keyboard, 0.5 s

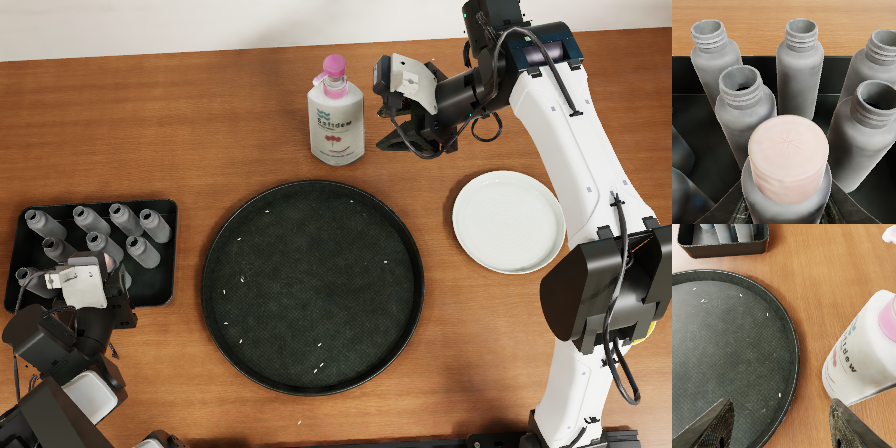R 54 652 400, -76 65 3, 5 0 100, 47. L -365 824 256, -6 44 90, 100 0 6, 30. Camera 891, -2 93 37, 100 2 0

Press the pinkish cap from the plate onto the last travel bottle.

L> x30
